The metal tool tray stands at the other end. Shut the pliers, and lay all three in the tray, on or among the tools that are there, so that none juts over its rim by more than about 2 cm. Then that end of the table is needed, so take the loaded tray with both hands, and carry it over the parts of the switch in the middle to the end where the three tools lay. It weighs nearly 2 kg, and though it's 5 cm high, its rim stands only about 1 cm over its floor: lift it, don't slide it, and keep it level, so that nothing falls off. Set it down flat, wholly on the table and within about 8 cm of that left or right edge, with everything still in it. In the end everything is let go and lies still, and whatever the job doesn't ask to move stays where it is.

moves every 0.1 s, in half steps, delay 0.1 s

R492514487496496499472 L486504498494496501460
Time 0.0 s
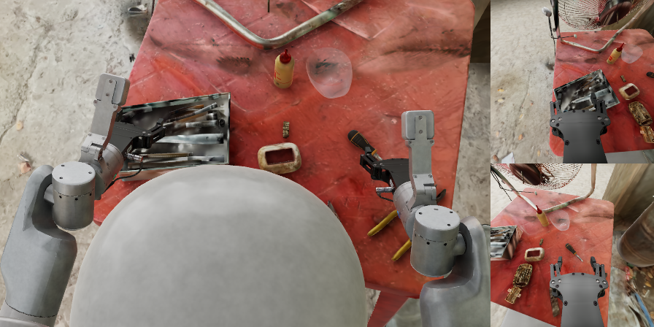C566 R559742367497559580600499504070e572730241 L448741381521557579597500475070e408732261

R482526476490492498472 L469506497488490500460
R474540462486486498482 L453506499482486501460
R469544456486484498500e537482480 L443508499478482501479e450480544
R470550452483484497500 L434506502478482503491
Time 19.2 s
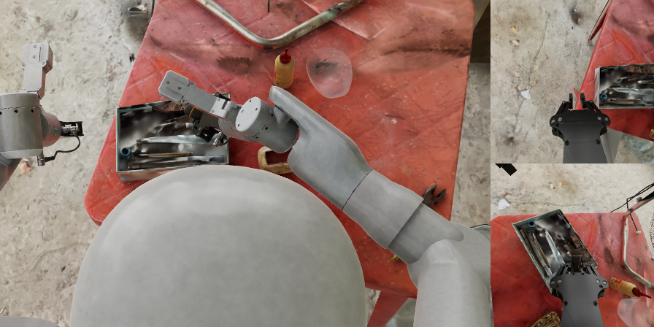C566 R471756392452573548542471586026e562703309 L413749377495590543599500512019e375702284

R422488504508492501490
R424490504508492501490
R454494501506494499490
R460496500504496499490
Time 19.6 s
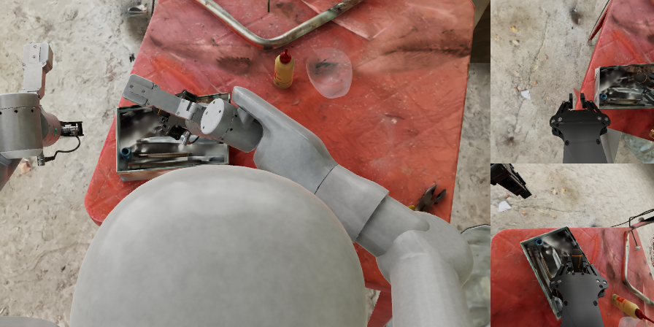C566 R457755393449571549537467587026e552702311 L413749377495590543599500512019e375702284

R458502505506496499490
R450500502506494501490
R470498501
R482506501
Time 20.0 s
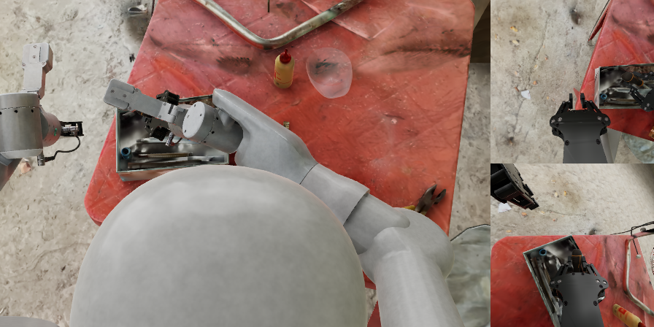C566 R449756393448570550534464587026e546702312 L413749377495590543599500512019e375702284

R486514502
R488516500
R490514500502498500490
R490510500
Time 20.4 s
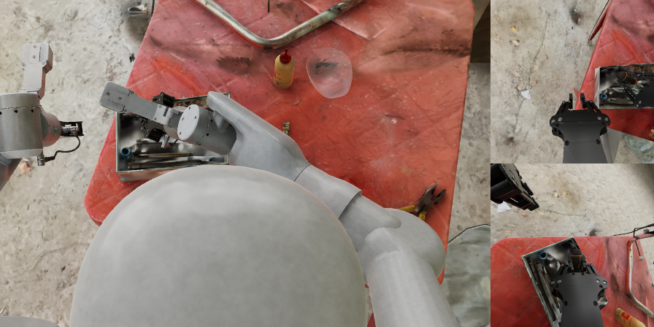C566 R447758394448569550534463587026e543702311 L413749377495590543599500512019e375702284

R490510498
R490510498e493492505
R490512500e493492505
R494502503
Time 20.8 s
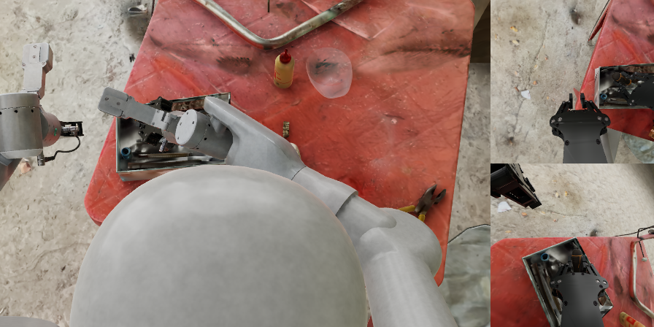C566 R446761393448569550534463587026e542702311 L413749377495590543599500512019e375702284

R494496501
R496496501
R496496501
R496496501
R496496499
R496496501
R498498498
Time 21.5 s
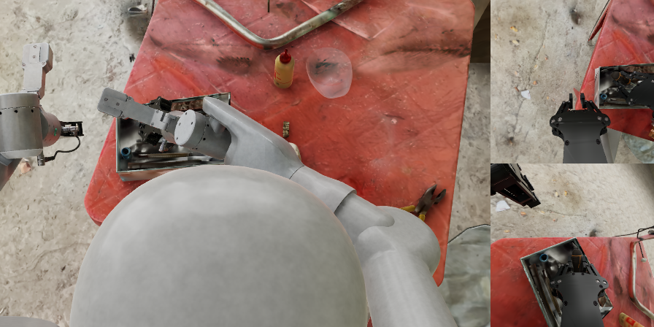C566 R446762394448569550534463587026e541701312 L413749377495590543599500512019e375702284

R498498500
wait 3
R500498500500500500514
R500498500500500500509
R500488500500500500507
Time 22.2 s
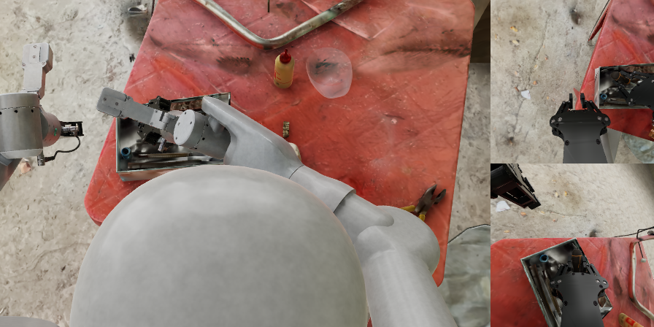C566 R445761394448569550534463587030e541701312 L413749377495590543599500512019e375702284

R500478498
R512466498498494500500
R523460494498490498500
R549474492497488496500
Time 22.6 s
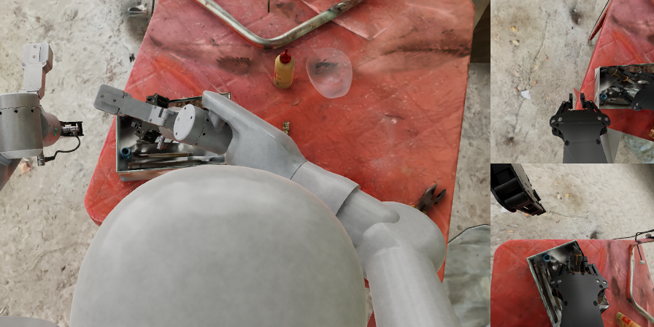C566 R446756392446570547531464588034e544699313 L413749377495590543599500512019e375702284

R564492482495486497500
R576506484495486497500
R574506480495486497500
R574506480495488497535
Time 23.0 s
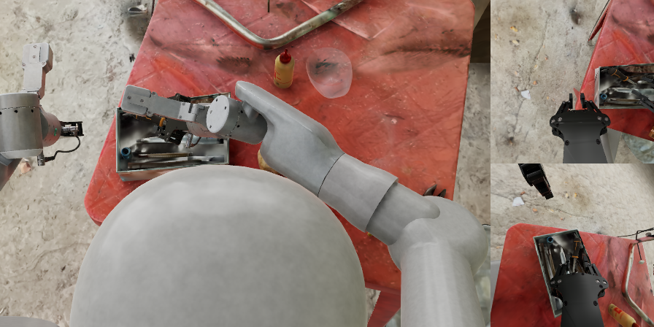C566 R457754388442572539520466592034e557696314 L413749377495590543599500512019e375702284

R572506481495488497535
R574506480495486497524
R574506478495486497507
R574506480495488495500
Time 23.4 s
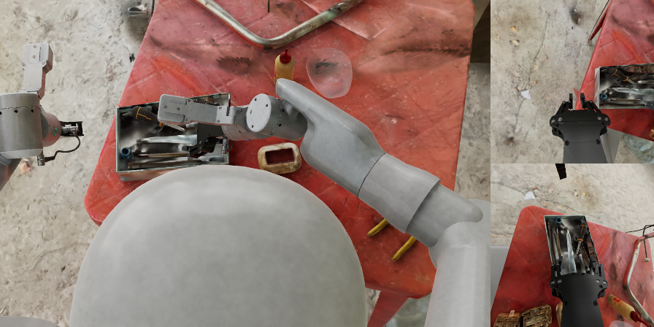C566 R471755383440574530510470595068e570694312 L413749377495590543599500512019e375702284

R572506481495486495500
R572506481495486497500
R574508480495488497500
R574508478495488495500
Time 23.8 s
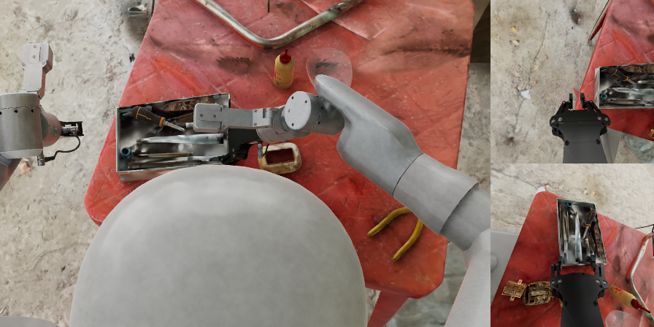C566 R484756378439576520499473596068e579690309 L413749377495590543599500512019e375702284

R574506478495486495500
R572504479495486497500
R574506480495488497500
R574506480495488497500
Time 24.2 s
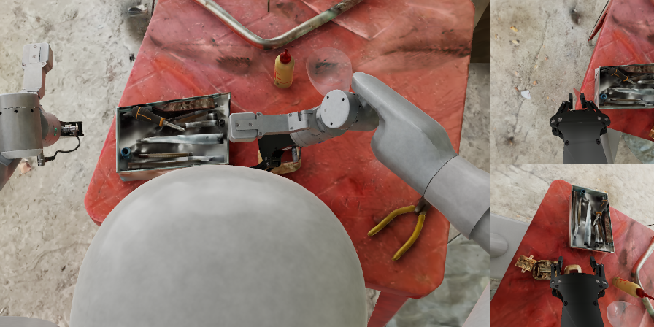C566 R498757373439578511488477597068e587687306 L413749377495590543599500512019e375702284

R574506480495488497500
R574508480495488495500
R574508480495488495500
R574506480495488497500
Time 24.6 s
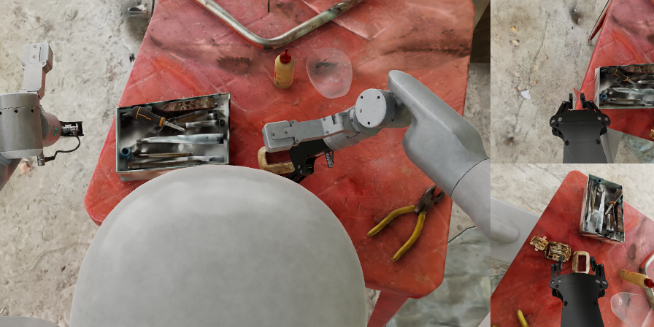C566 R511758368440580501477481595068e593685302 L413749377495590543599500512019e375702284

R576506480495488497500
R574508478495488495500
R572508479495488495500
R572506479493486497500
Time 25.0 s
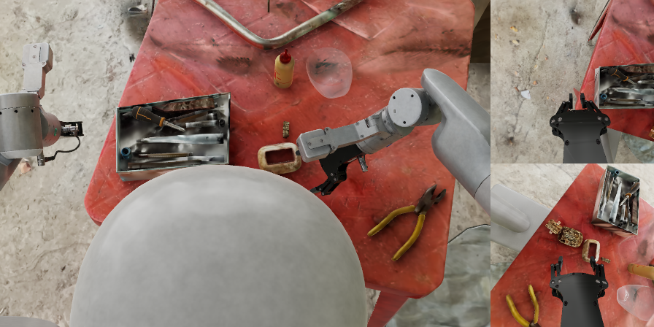C566 R525759363442581492467485593068e597683299 L413749377495590543599500512019e375702284

R574506478493488497500
R574506480495488497500
R574506478495488495500e512474498
R572506479495488495500e508470501
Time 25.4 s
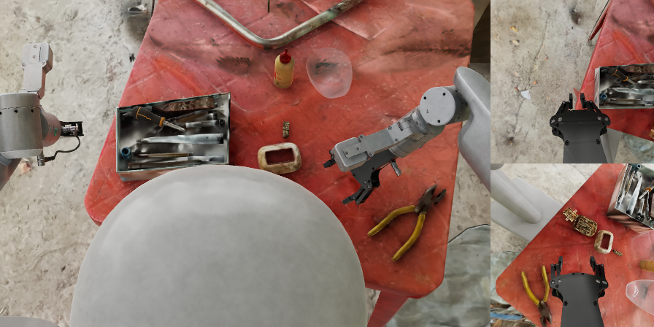C566 R539760358444581483457489589068e599682297 L413749377495590543599500512019e375702284

R576504480495486495500
R574506478495488497500
R572506479495488497500
R571506477493488495500e497456517
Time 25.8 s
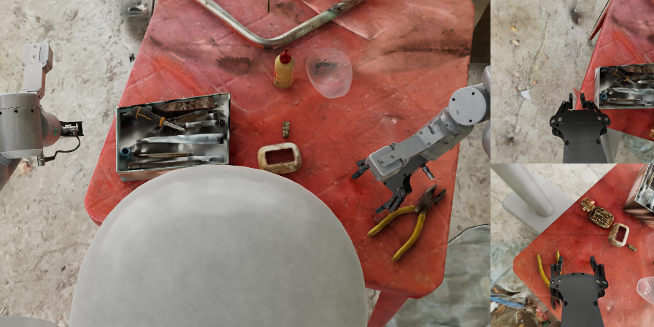C566 R553761353448582474447493585068e600678298 L413749377495590543599500512019e375702284

R574504478495488493500
R545502491497492494500
R539504492497494496500e486476516
R541508488497490496500
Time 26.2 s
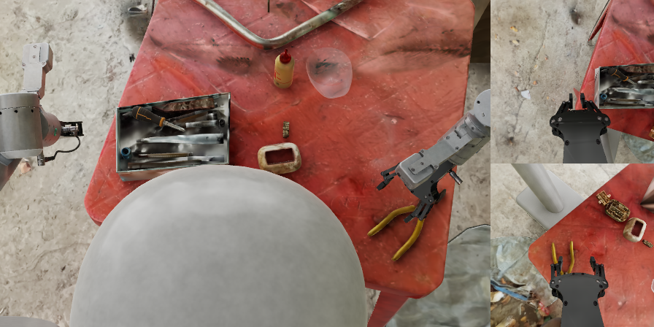C566 R564762350452581468441497581068e599671301 L413749377495590543599500512019e375702284

R546508487497492494500
R527504492
R517512495498496498500
R514518496
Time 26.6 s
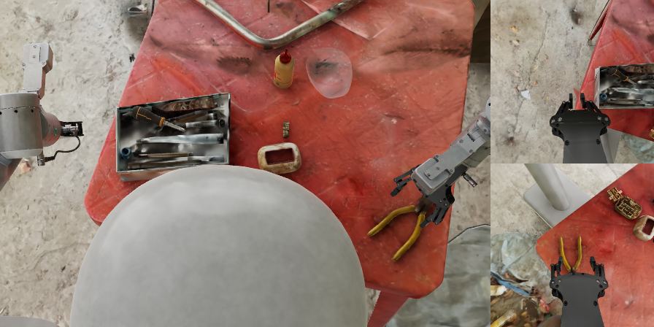C566 R570763348454582465437499578068e597668303 L413749377495590543599500512019e375702284

R513520494
R511516492
R507514495500498498500
R507514495
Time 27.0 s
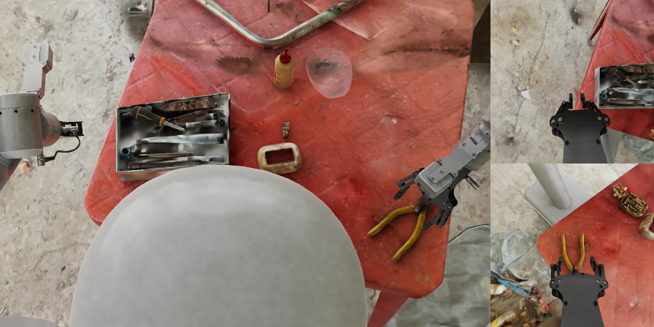C566 R572766347455582464436499577068e595670305 L413749377495590543599500512019e375702284

R505514495
R507514495498498500500
R506510497
R504506497
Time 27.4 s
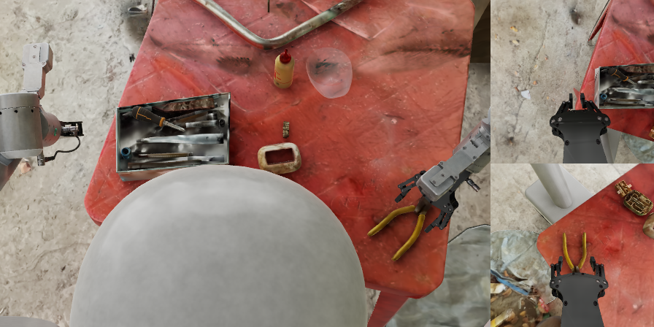C566 R573768347456582463435499576068e594671305 L413749377495590543599500512019e375702284

R502502498
hold
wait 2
R500514498500496498500
R498522498502492498500
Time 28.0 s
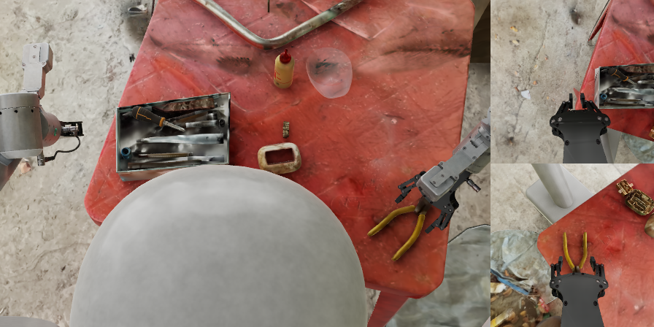C566 R574769347456582462435500576068e593672306 L413749377495590543599500512019e375702284

R494522499502494498500
R496516499
R498516498500498500500
R500516500
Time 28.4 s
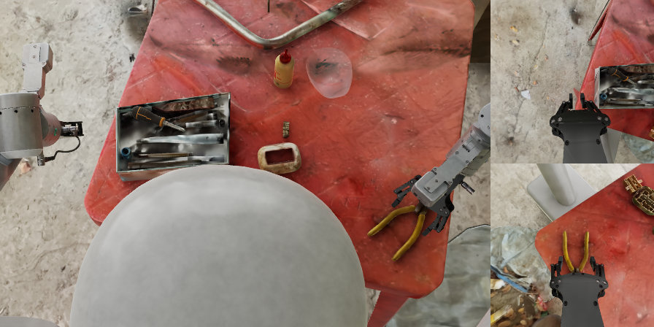C566 R573773346459583462432500573068e591674307 L413749377495590543599500512019e375702284

R498514500
R498512500
R498510500
R498508502
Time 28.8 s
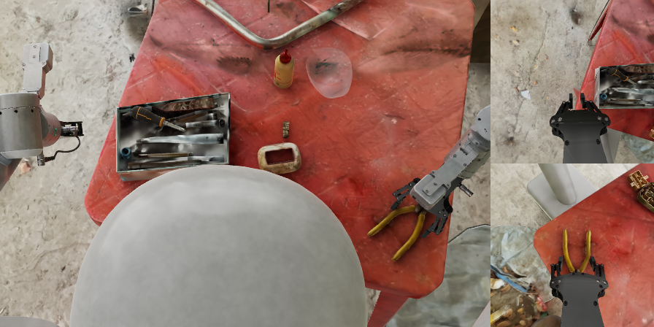C566 R573775346459583461432501573069e590676307 L413749377495590543599500512019e375702284

R498504502500500500460
R498500500500498500460
R498500500500500500460
R498500502502500500460
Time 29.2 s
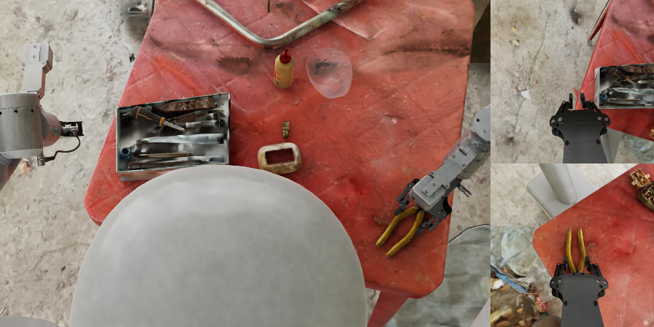C566 R573776346459583461431501573044e589677308 L413749377495590543599500512019e375702284

R498500502502500500460
R500500500500500502460
hold
hold
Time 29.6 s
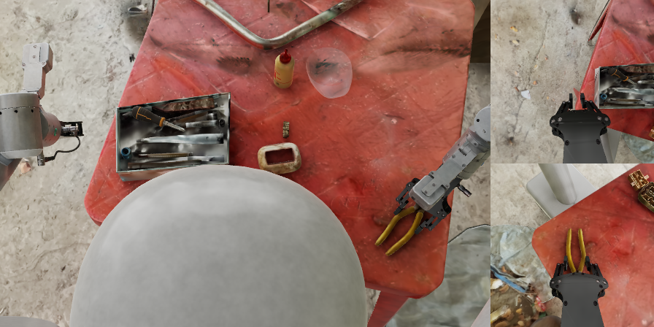C566 R573776346459583461431500573044e589677308 L413749377495590543599500512019e375702284

hold
hold
R500480500
R500460500500502500490
R499438506502508500490
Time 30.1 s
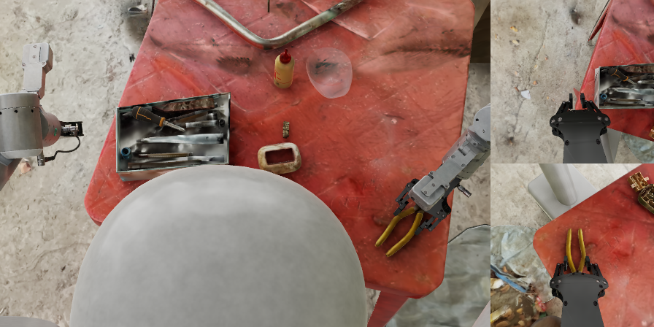C566 R572774346459582461431501573044e591675307 L413749377495590543599500512019e375702284

R497430507502510500490
R474440514502512502490
R452456518500514502490
R436472520500512502490
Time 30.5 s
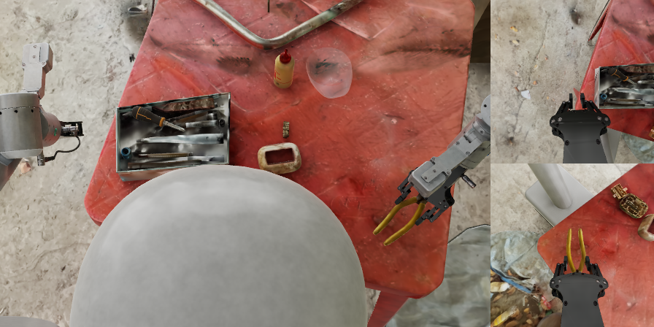C566 R569763347457583464438501578044e595666304 L413749377495590543599500512019e375702284

R435482522502510502490
R431488523502508502490e493496507
R430490521500508502490e491500507
R426490520501510504490
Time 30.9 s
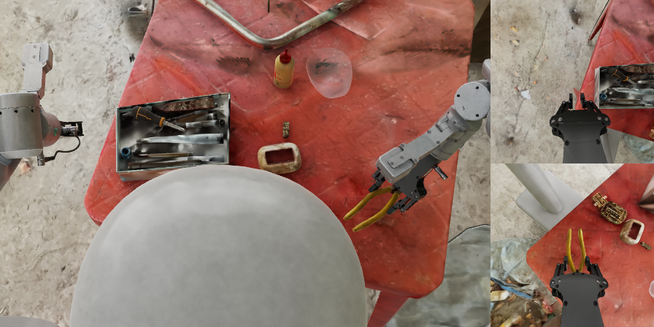C566 R556760351454583468444501583044e594663306 L413749377495590543599500512019e375702284

R426492520500510502490
R428490521500510502490
R428490521500508502490
R428490521500508502490
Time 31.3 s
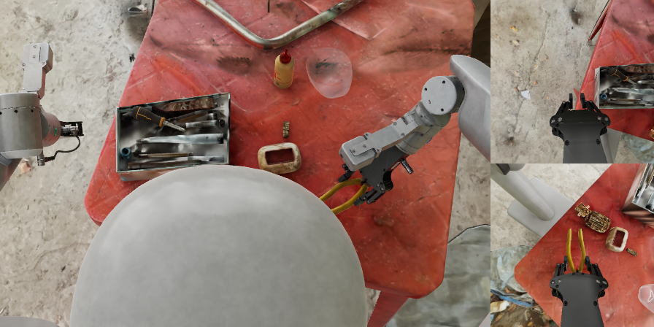C566 R542760355452583472452501588044e591663308 L413749377495590543599500512019e375702284

R426490522500510502490
R428490519500510502490
R428488519500508502490
R428488519500508502490
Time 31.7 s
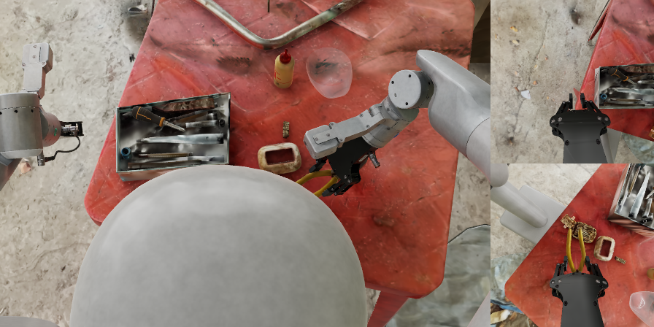C566 R528759360450583476459501591044e586663312 L413749377495590543599500512019e375702284

R426490522502510502490
R428490519500510502490
R428490517501508504490
R428492521501508504490
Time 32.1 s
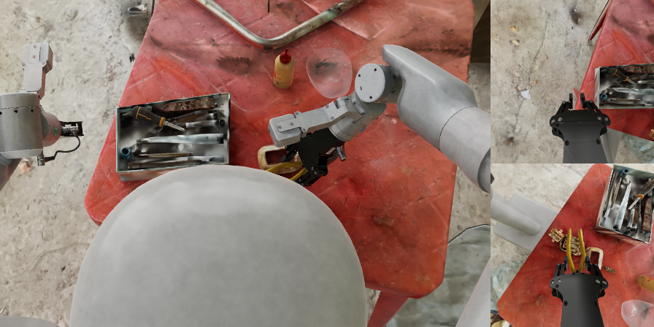C566 R514758364448583481466501594044e580663315 L413749377495590543599500512019e375702284

R428492519500510502490
R426490520500510502490
R428490519498510502490
R428492521500510502490e463520512
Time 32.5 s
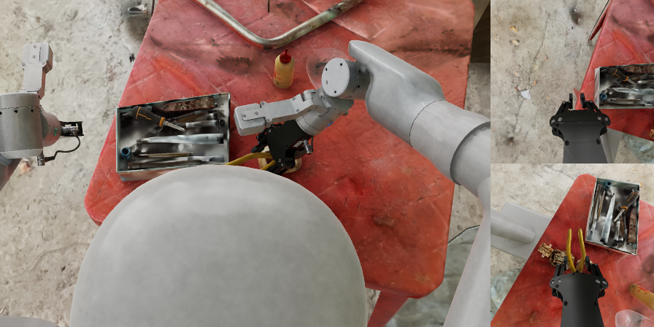C566 R500757368447583485473500596044e573664318 L413749377495590543599500512019e375702284

R426492520500510502490e463520512
R424490518499510504490
R426490518500510502490
R428492519500510502490
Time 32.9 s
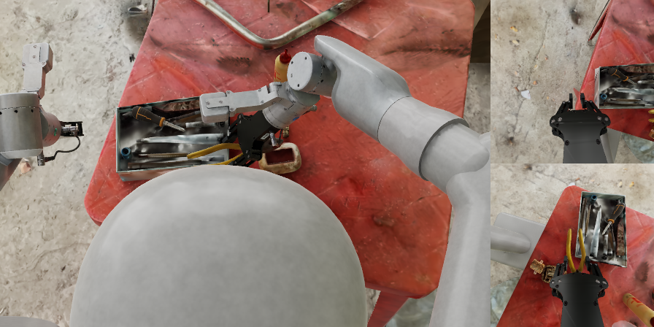C566 R487756372446583489481500598044e564667321 L413749377495590543599500512019e375702284

R426492518498508502490
R426492520498510502490
R426492518501510504490e450526504
R455494511501506504490e474522500
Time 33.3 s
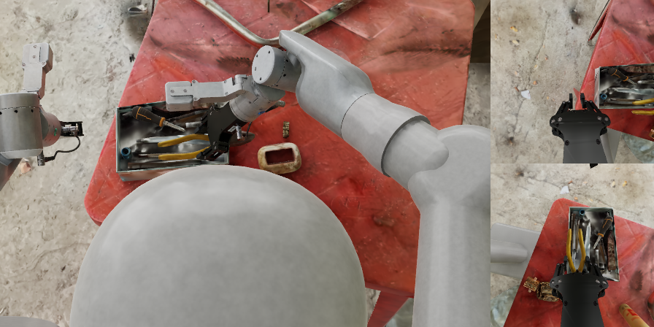C566 R473755376445584494489500599044e554669322 L413749377495590543599500512019e375702284

R459500506499506504490
R459504512498506502490
R453504507498504502490
R470502503
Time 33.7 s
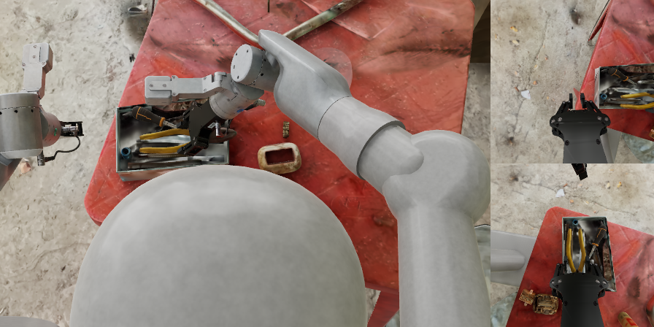C566 R465756379445583496493500600044e547673322 L413749377495590543599500512019e375702284

R484508500
R490514502
R490518500498502502490e491526495
R490514500e493524495
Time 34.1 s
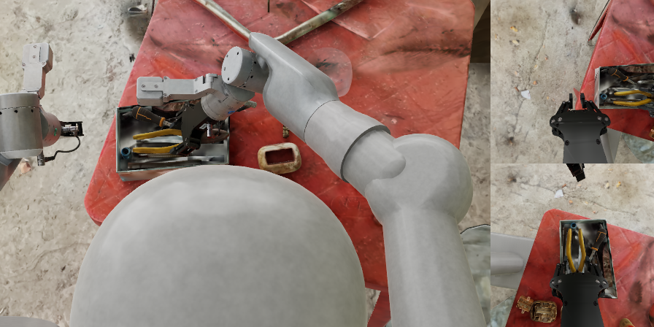C566 R462759380445583497494499600044e543675322 L413749377495590543599500512019e375702284

R490510498
R490510500
R492510499
R491510497
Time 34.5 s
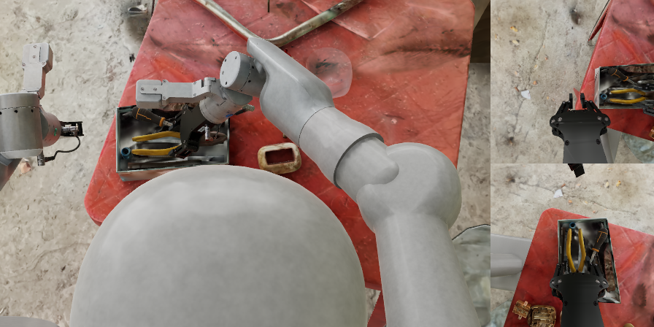C566 R461762380444583497495500600044e541679321 L413749377495590543599500512019e375702284

R496506499
R496500499
R498498498
R497498496
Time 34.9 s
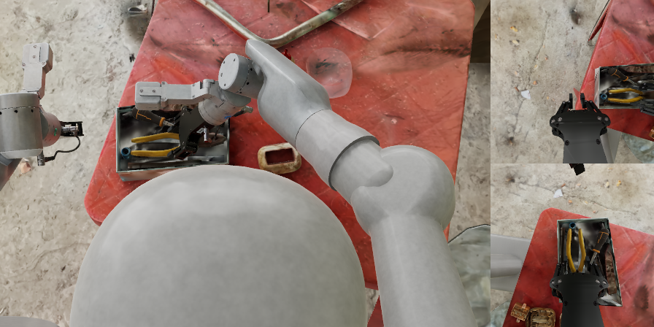C566 R460763380444583497495500600044e540680320 L413749377495590543599500512019e375702284

R498498498
hold
hold
R495498497
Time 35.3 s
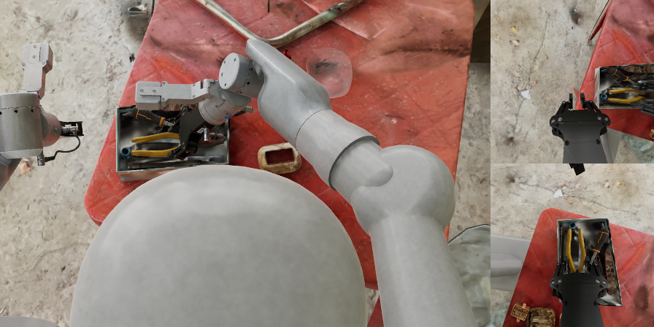C566 R460763380444583497495500600044e540680320 L413749377495590543599500512019e375702284

hold
hold
hold
hold
R500498500500500500514
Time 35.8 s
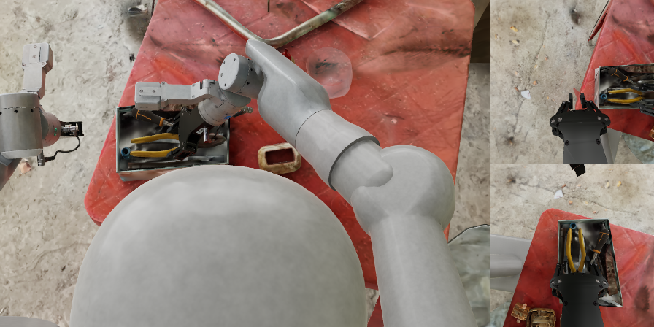C566 R460763380444583497495500600044e540680320 L413749377495590543599500512019e375702284

R500496500500500500509
R500488502502502500507 Le485472504
R502480502 Le481462507
R507470503503494495500 L494496501
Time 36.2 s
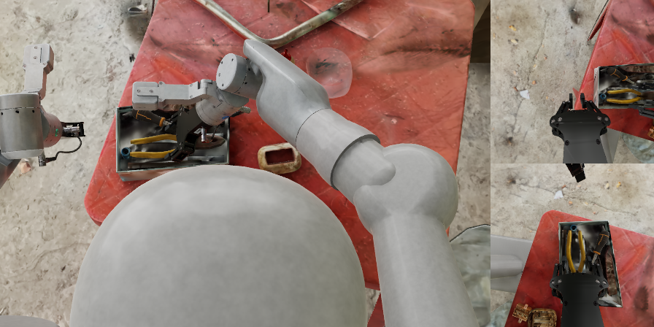C566 R459761379444583497495500600052e540679321 L413749377495590542599500512019e374700284

R507466505507486493500
R509474507514476488500
R513486506518472485500 Le483462507
R518494509518470483500e490510498 Le481456509
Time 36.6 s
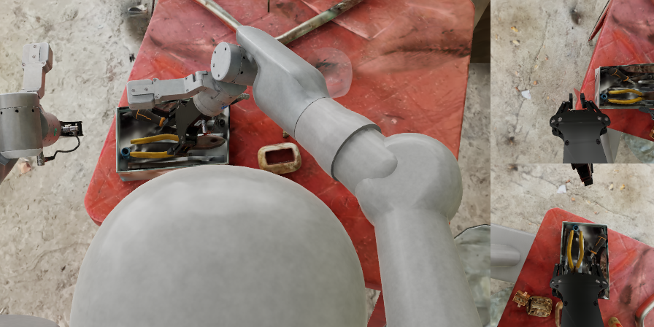C566 R461755380449586496482494598052e540675321 L414749377495590542599500511019e373697284

R524500510516470483500e495528495 L492496501
R515502506512472488466
R515504506512472486466
R519502503516472487477
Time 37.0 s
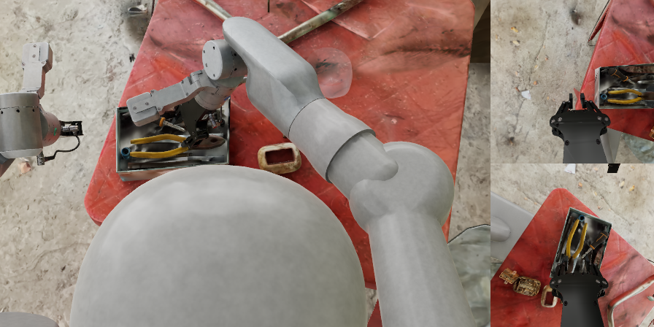C566 R466755382461592499460484590033e539677321 L413749377495590543599500511019e371693285

R508502499507484495494 Le489472508
R509502503e500506498 Le491474507
R509502505 L494496503
hold
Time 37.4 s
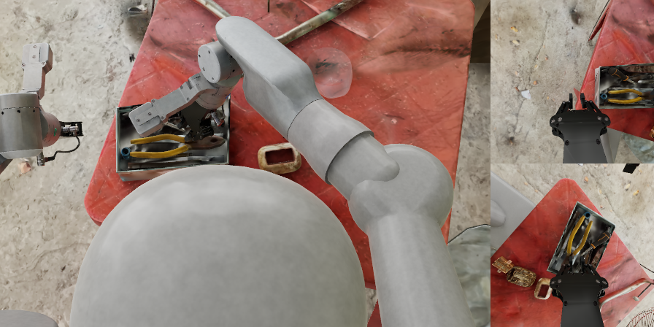C566 R467755382465594500450482585019e539678321 L413749377495590543599500511019e370690286

R504504501
R504504501
hold
hold
